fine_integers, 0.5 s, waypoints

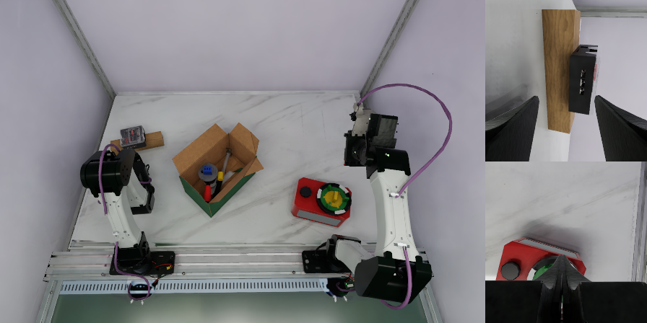R 271 -335 233, 69 0 -72, 1 -100 0, 0. L 380 400 50, 75 62 -24, 23 9 97, 64. Camera -184 -6 960, 51 -1 -86, -1 -100 0
27052,-33511,23344,-29165,-116,-11655,0,38042,39963,4964,9918,19099,15527,6438

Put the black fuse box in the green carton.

27061,-33451,23426,-29141,-129,-11688,0,38553,40648,6966,8694,18591,15858,6566
